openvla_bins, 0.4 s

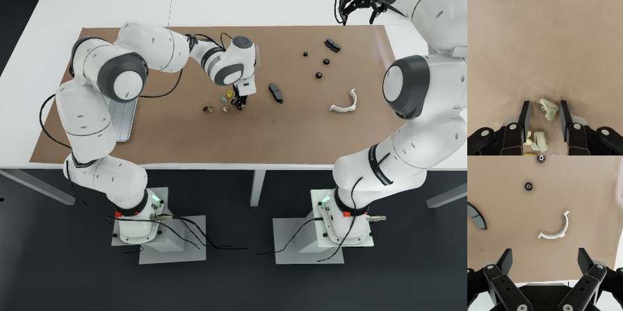R 430 -459 934, 8 49 87, 100 0 -9, 87. L 35 -226 1190, 1 44 90, -53 77 -36, 36. Camera 987, -2 -43 -90

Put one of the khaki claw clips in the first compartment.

128 128 128 128 128 128 255 128 128 128 128 129 128 0
